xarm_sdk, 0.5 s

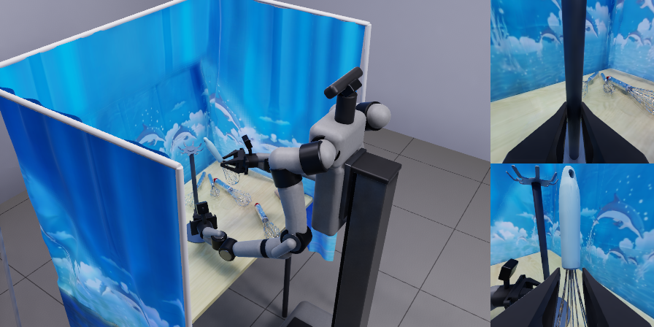R 452 27 269, 65 76 8, 76 -65 0, 28. L 472 167 108, 83 -56 -1, -55 -83 3, 17. Camera -577 1290 1378, 49 -67 -56, -81 -59 0
right.set_servo_cartesian([451.6, 27.3, 269.4, 2.6, -85.4, -133.0])
right.set_gripper_position(262)
left.set_servo_cartesian([471.5, 166.5, 108.0, 102.2, -88.5, 44.1])
left.set_gripper_position(163)

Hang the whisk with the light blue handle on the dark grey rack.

right.set_servo_cartesian([447.2, 43.0, 292.0, 46.6, -81.8, -174.2])
right.set_gripper_position(0)
left.set_servo_cartesian([470.8, 166.4, 106.0, 108.3, -88.3, 37.9])
left.set_gripper_position(114)
